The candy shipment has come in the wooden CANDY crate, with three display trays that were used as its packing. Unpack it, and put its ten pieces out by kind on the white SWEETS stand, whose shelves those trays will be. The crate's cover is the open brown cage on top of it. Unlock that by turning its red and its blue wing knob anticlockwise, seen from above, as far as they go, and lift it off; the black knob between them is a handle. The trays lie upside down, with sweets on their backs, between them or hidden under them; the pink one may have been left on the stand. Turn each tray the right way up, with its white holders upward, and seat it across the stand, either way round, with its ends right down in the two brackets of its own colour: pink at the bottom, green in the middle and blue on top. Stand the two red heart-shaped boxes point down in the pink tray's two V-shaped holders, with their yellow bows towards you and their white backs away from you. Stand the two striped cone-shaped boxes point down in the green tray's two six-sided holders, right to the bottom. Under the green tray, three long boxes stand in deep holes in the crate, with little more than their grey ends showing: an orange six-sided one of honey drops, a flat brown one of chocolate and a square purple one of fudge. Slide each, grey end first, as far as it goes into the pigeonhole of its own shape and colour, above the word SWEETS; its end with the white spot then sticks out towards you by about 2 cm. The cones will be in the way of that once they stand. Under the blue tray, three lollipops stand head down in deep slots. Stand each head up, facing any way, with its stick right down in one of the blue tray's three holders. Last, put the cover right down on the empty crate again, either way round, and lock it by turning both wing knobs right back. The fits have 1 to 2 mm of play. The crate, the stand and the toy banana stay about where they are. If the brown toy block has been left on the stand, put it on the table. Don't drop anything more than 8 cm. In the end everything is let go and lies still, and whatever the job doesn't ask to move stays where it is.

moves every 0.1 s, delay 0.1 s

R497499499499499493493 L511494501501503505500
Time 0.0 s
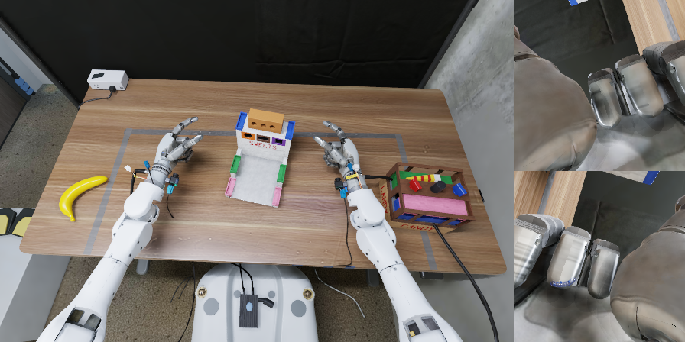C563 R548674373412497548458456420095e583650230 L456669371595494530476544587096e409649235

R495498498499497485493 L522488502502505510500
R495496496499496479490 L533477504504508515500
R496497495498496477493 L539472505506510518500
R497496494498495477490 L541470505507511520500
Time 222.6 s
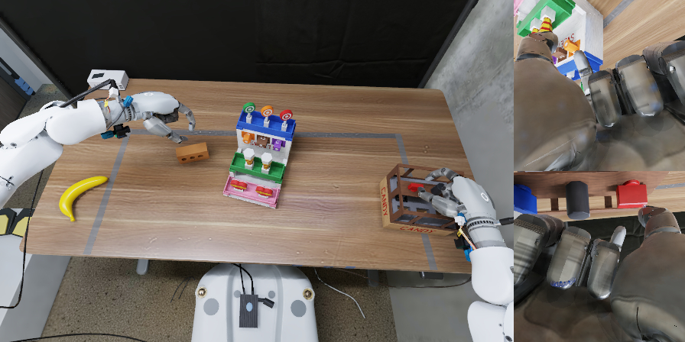C563 R611662323477583550433524429023e586646178 L452651357532594489535500594025e381599256

hold
R498505501500503500500
R497510503500506500500
R493516505500505501500
R492517507
R495515506
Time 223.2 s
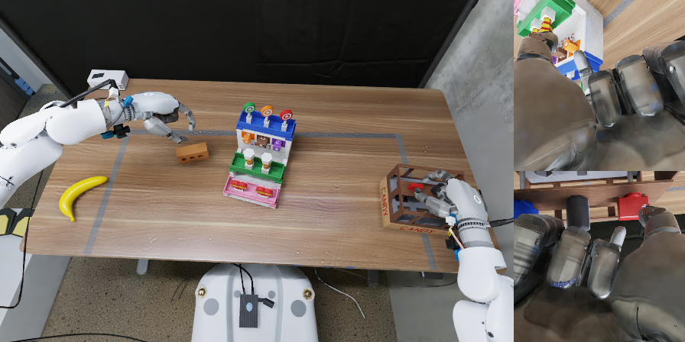C563 R610667325481583552429525434023e583648179 L452651357532594489535500594025e381599256

R497511504
R498505502500500501493
R499502501500500501493
R499500501500500500481
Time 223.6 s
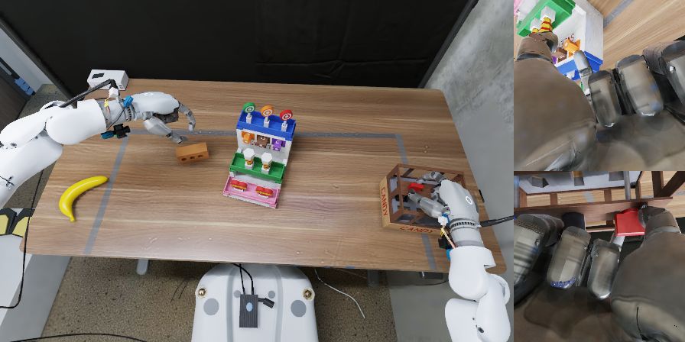C563 R609670325480583552429524434019e583648180 L452651357532594489535500594025e381599256

R499500501500500500483
R500499501500500500490
R500499501500500500490
R500501501500500500490
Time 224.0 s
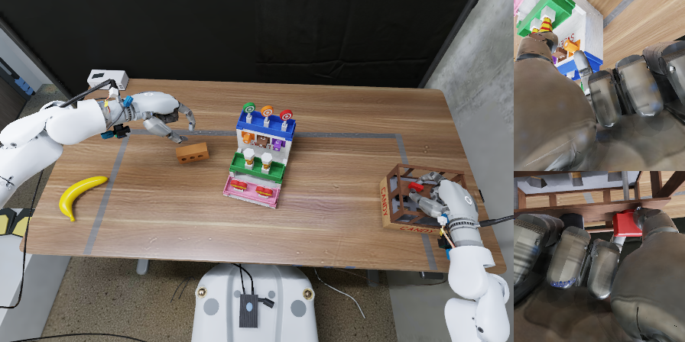C563 R609670325480583551429524434013e582649180 L452651357532594489535500594025e381599256

R500502501
R500502501500505500490
R500502500500509500490
R500502500500513500490
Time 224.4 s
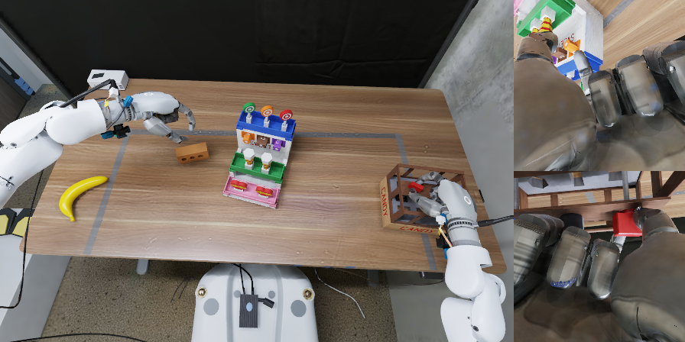C563 R609670326483583553425524438013e579650180 L452651357532594489535500594025e381599256

R500502500500516500490
R500502500500517501490
R499502500500517501490
R500502500500518501490
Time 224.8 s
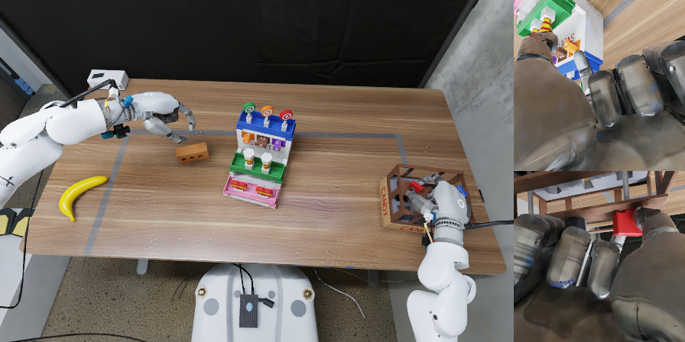C563 R609670326496583555413525457013e570654184 L452651357532594489535500594025e381599256

R500502500500518501490
R499502500500518501490
R500502500500519501490
R500502501500519501490
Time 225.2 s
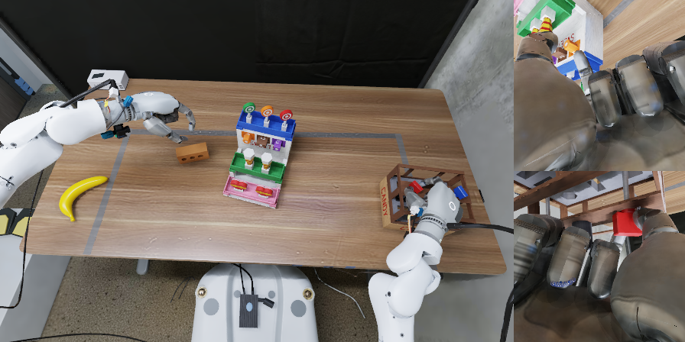C563 R609670326511583555405525481013e559658193 L452651357532594489535500594025e381599256

R500503501500519501490
R500503501500516501490
R500503501500514501490
R500503501500512501490e470498524
